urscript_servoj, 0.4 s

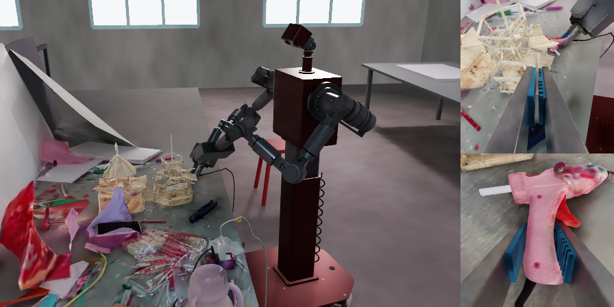R joints 115 -48 31 102 20 -46 -145, 420 -317 17, 59 27 -76, 43 -90 1, 27. L joints -123 -96 136 -95 -39 71 25, 461 -27 206, 22 -75 -62, -98 -19 -11, 3. Camera 950 1678 888, -32 -88 -34, -94 34 0
servoj([2.0011, -0.8452, 0.5459, 1.7773, 0.3483, -0.8081, -2.5222]) # right
rq_move(162) # right
servoj([-2.1517, -1.6687, 2.3749, -1.6494, -0.6782, 1.2335, 0.4374]) # left
rq_move(245) # left

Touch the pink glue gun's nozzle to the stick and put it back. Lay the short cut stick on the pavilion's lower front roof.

rq_move(255) # right
servoj([-2.1631, -1.6883, 2.3890, -1.6451, -0.6666, 1.2355, 0.4301]) # left
rq_move(255) # left
